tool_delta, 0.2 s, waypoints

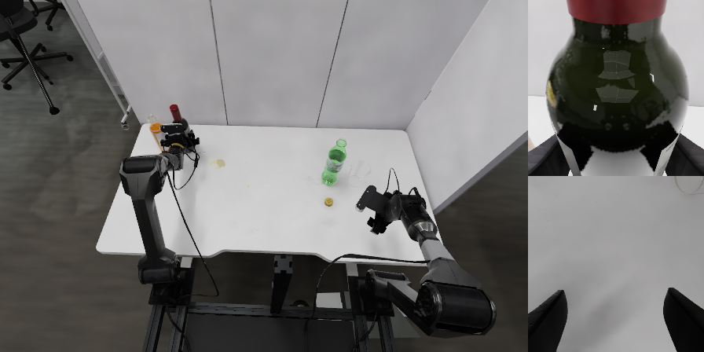R 359 807 387, 5 94 35, 57 -32 76, 70. L -327 840 759, -6 36 93, 100 0 7, 61. Camera 937, 0 84 55, 100 0 0

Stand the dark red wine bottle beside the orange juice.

R500500500500500500501 L492500503500499500488
